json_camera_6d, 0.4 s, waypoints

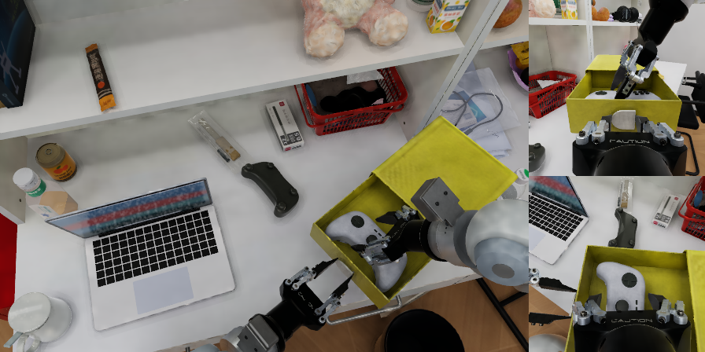R 186 106 765, -36 10 93, 69 -64 34, 74. L 135 165 736, 72 -42 55, 65 67 -34, 37. Camera 922, 0 -46 -89
{"right": {"position": [0.186, 0.106, 0.765], "rotation": [-0.627, -0.764, -0.156, 0.692, -0.637, 0.339], "gripper": 0.074}, "left": {"position": [0.135, 0.165, 0.736], "rotation": [0.229, -0.610, -0.758, 0.654, 0.673, -0.344], "gripper": 0.037}}

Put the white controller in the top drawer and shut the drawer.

{"right": {"position": [0.186, 0.060, 0.685], "rotation": [-0.623, -0.763, -0.171, 0.693, -0.640, 0.332], "gripper": 0.076}, "left": {"position": [0.135, 0.165, 0.736], "rotation": [0.229, -0.610, -0.758, 0.654, 0.673, -0.344], "gripper": 0.000}}
